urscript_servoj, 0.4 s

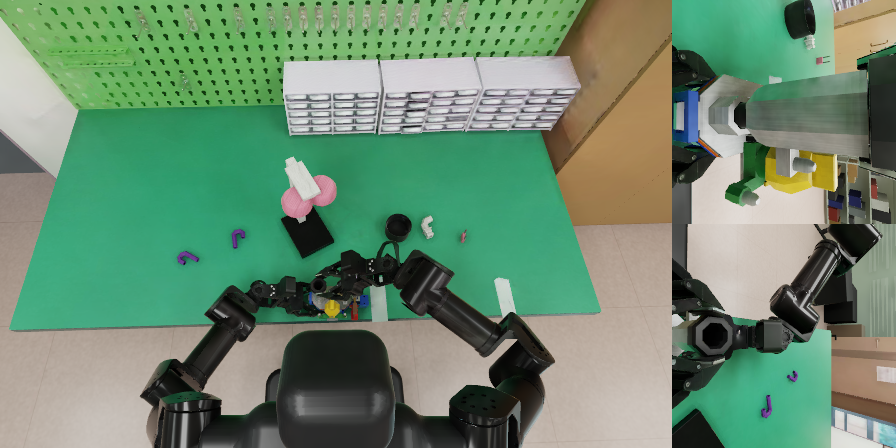R joints -30 -39 52 -111 -27 29 45, 378 37 179, -3 86 -51, 100 3 0, 44. L joints -11 30 -39 -75 11 -9 -57, 377 34 25, 2 -91 -41, -100 -2 -1, 56. Camera 28 -7 1248, 45 0 -89, 0 -100 0
servoj([-0.5162, -0.6851, 0.9049, -1.9449, -0.4640, 0.5074, 0.7878]) # right
rq_move(151) # right
servoj([-0.1982, 0.5295, -0.6863, -1.3173, 0.1910, -0.1519, -0.9906]) # left
rq_move(122) # left

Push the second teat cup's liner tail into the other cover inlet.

servoj([-0.5007, -0.6802, 0.9135, -1.9258, -0.4492, 0.4848, 0.7796]) # right
rq_move(181) # right
rq_move(153) # left
